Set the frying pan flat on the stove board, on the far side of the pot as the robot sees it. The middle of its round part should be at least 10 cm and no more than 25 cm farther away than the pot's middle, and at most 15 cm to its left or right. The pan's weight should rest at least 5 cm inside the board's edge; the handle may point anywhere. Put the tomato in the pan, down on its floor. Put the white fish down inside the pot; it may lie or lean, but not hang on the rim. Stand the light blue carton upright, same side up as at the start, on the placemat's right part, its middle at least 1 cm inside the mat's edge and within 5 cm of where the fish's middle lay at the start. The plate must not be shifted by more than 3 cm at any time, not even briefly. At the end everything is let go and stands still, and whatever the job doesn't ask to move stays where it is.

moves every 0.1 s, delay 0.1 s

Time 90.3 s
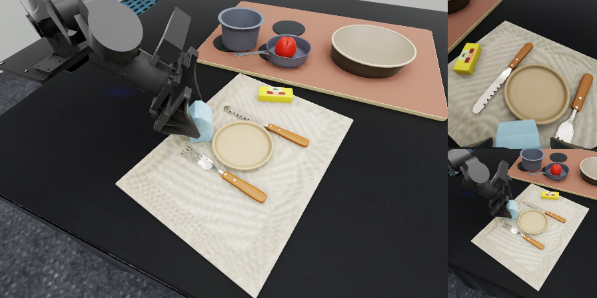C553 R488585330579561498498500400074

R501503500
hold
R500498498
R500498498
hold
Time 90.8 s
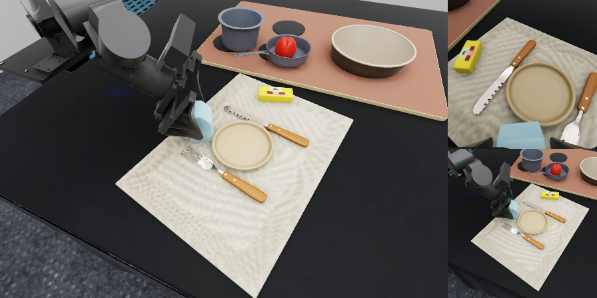C553 R488585331579561499498500400074

hold
hold
hold
R499501500500500501460
R499501500500500501460
R499501500500500501460
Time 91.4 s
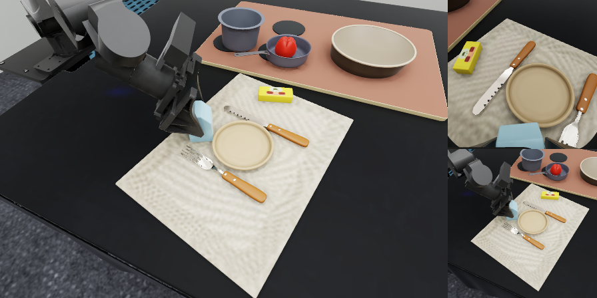C553 R489585330579561499499500400044

R498501500500500501460
R498501500500500501460
R498501500500500501460
R494492500
R490483500
R484467501
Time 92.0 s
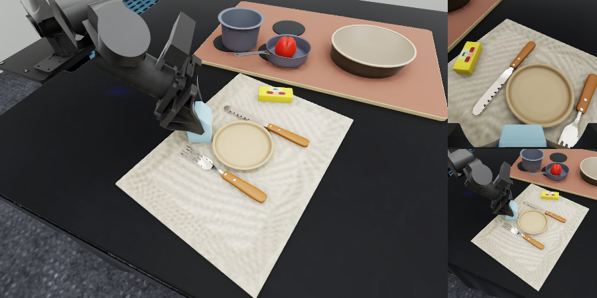C553 R488585331579561499499500400044

R479452503
R479448502
R482446500498500497490
R490455500497499496490
R493468503498499497490
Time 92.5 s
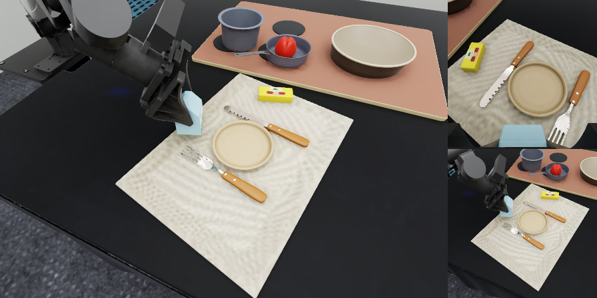C553 R484576330577563499498501400044

R494478505
R495480505
R496479504499499497490
R496479503499499497490
R497479503499499497490
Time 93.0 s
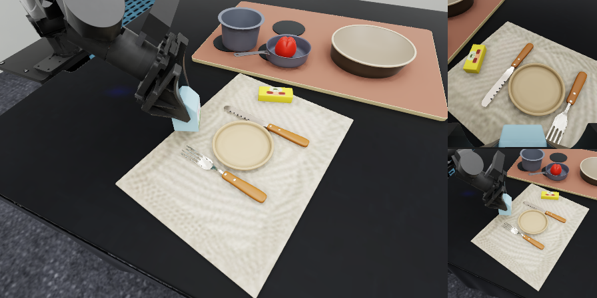C553 R483575331577564499498501400044

R498484502499499497490
R499492501
hold
R500506501
R500506501
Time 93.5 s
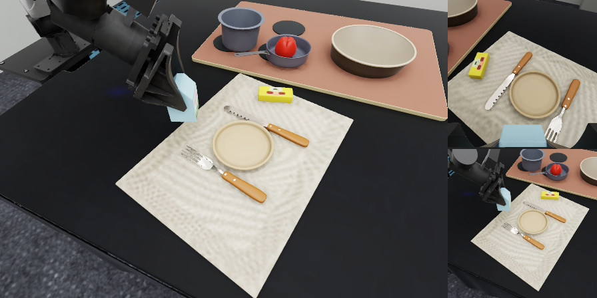C553 R482569331579561498499499400044

R500506501
R499506501
R499506501
R499506501
R499506501
R499506501
R499506501
R499505501
R500505500
R500504500
R500503500
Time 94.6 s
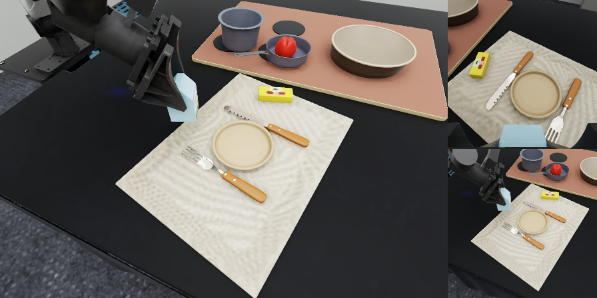C553 R482570331579561499499500400043

R500503500
R500503500
R501504490501503500490
R502506479501506500490
R503507465501510500490
R505503452500514499490
R506497446498516499490
R506493444497518499490
R506493444497519499490
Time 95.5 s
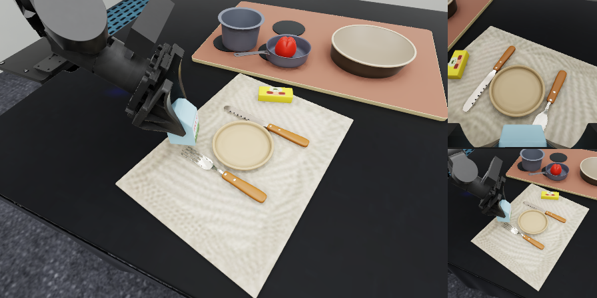C553 R483575318578562491487502401043

R505496445498519499490
R503501446499520500490
R501504447500520501490
R500504451501519501490
R498502464501515501490
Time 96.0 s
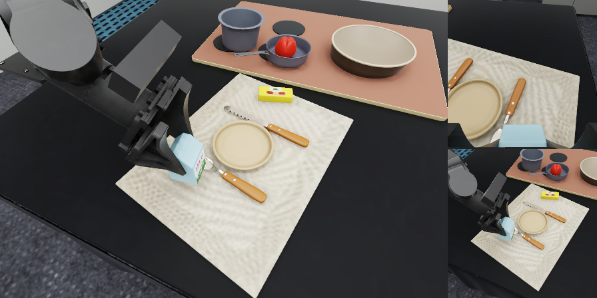C553 R486576298576560476470500405043

R497506473501513501490
R497510480501510501490
R499511481501509501490
R500511482500508501490
R499508483500508501490
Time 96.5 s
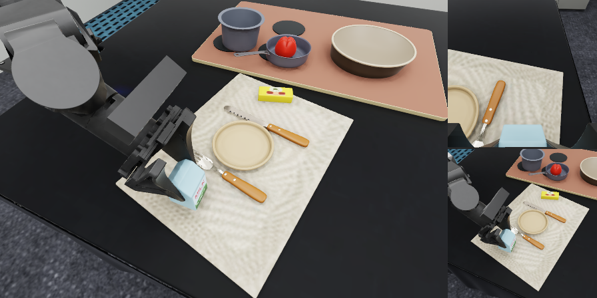C553 R486581292574561471463501407043

R498504486499507500490
R498502487499506500490
R498502489499505500490
R499504488498505499490
R500505489498505499490
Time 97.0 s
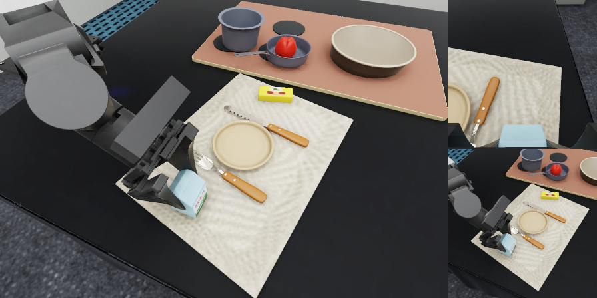C553 R485585291573563471461502408043

R500502489498505499490
R500502489498505499490
R500502489498505499490
R500502490498505499490
R500502490498504499490
R500502491498504499490
R500501493498503500490
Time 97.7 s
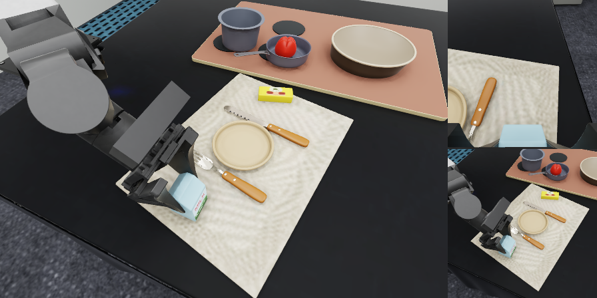C553 R486585289572562469459502409043

R500501495
R500501498
hold
hold
hold
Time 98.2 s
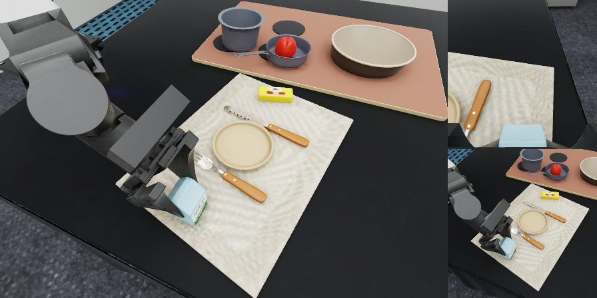C553 R486585288572561467457501410043

R500500500500500500520
R500500501500500500520
R500501501500500500520
hold
R501499502
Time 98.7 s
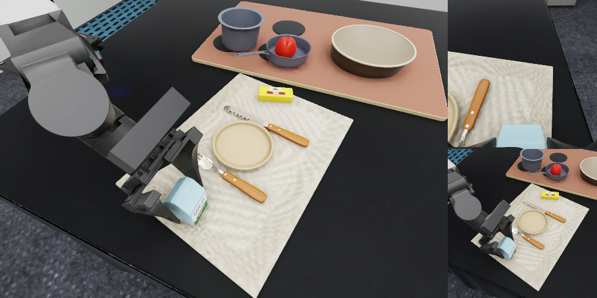C553 R485585288571561466457500410064

R501499502
R501499502
hold
R498490503
R496481504
R490467507
R484453510
R474443514
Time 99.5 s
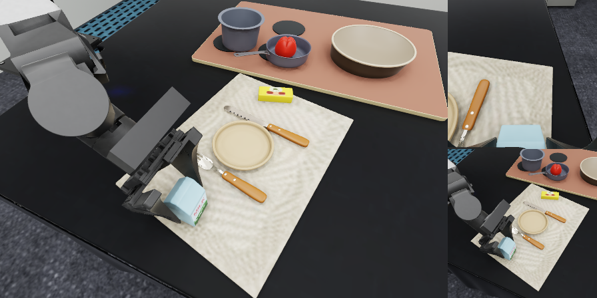C553 R485585288571562466457501410063

R468434517
R464433520
R464438521498498499500
R472453520499496499500
R480466518500495500500
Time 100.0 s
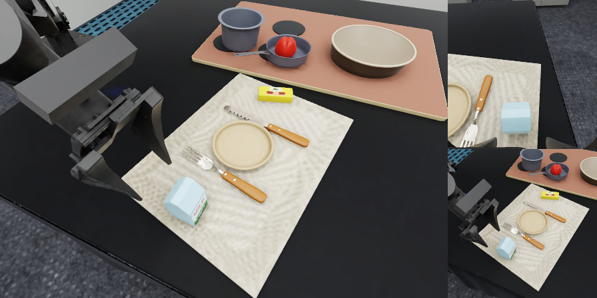C553 R472568292570561463453500412063

R488478517501495500500
R493485517502495501500
R495485516501495500500
R496480514500496499500
R497479513499496499500
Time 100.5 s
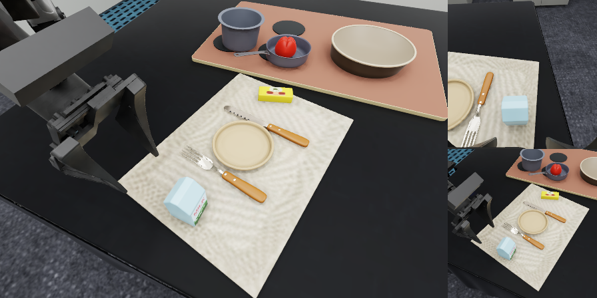C553 R470569293569563465454501411063

R497476511498496499500
R499474508498496498500
R499480506498497498500
R499492503
R499502501
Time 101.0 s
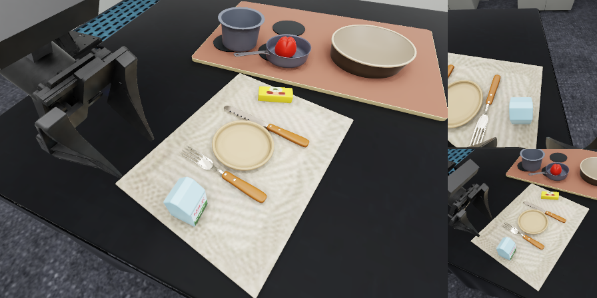C553 R470561296572560466457500410063

R498508500
R498509499
R499507498
R500507498
R501507499
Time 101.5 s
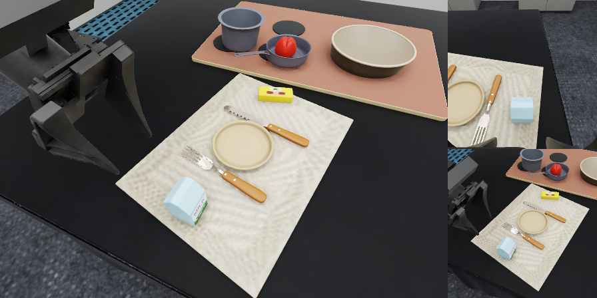C553 R469561296572561466457500410063

R501506499
R501506499
R501506499
R501506499
R501506499
R501506499
R501506499
R501505499
R501503499
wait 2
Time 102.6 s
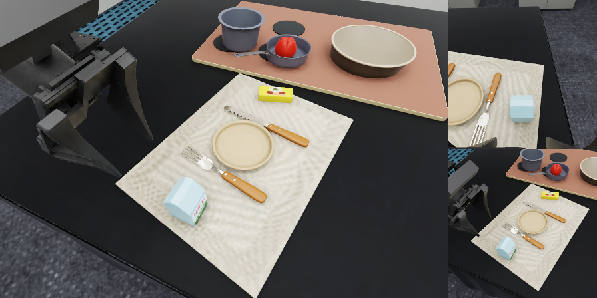C553 R469563296571562467457501410063

R500498499
R501498499
R500498499
R500498499
R500498499
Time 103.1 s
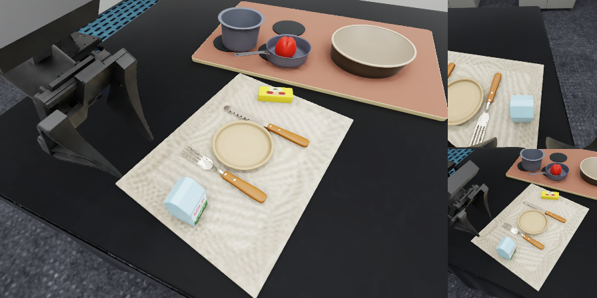C553 R469563296571562467457501410063

R500498499
R500498499
R501498499
R500498499
R500498499
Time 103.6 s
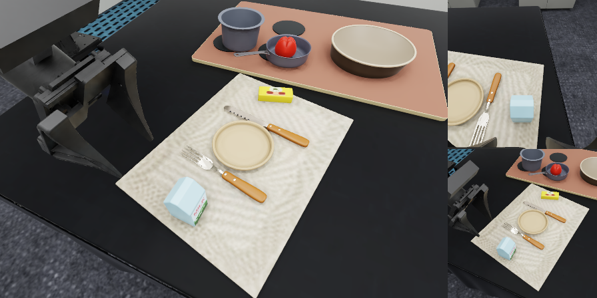C553 R469563296571562467457501410063

R500498499
R500498499
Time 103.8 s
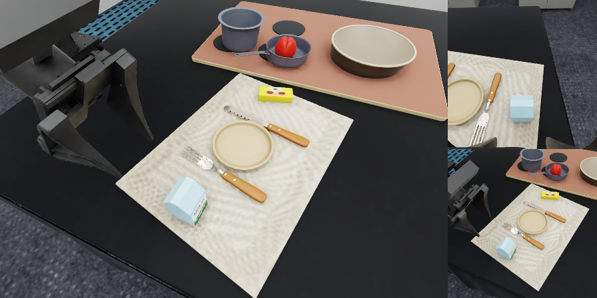C553 R469563296571562467457501410063

done
